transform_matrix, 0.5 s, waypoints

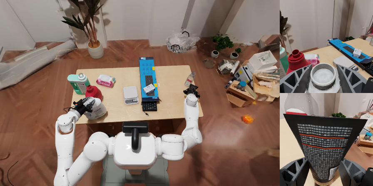R 598 -518 56, 80 -32 -51, -38 -93 0, 44. L 360 326 309, 86 -41 -31, -43 -90 1, 42. Camera -179 -6 1351, 50 -2 -87, 0 -100 2
right matrix: 0.475 -0.375 0.796 0.598 -0.195 -0.927 -0.321 -0.518 0.858 -0.003 -0.513 0.056; gripper: 0.044
left matrix: 0.280 -0.431 0.858 0.360 -0.126 -0.902 -0.412 0.326 0.952 0.007 -0.307 0.309; gripper: 0.042

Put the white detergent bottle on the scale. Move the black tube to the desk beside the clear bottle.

right matrix: 0.474 -0.377 0.796 0.599 -0.196 -0.926 -0.321 -0.520 0.858 -0.004 -0.513 0.044; gripper: 0.004
left matrix: 0.295 -0.395 0.870 0.406 -0.091 -0.918 -0.386 0.250 0.951 0.035 -0.307 0.313; gripper: 0.000
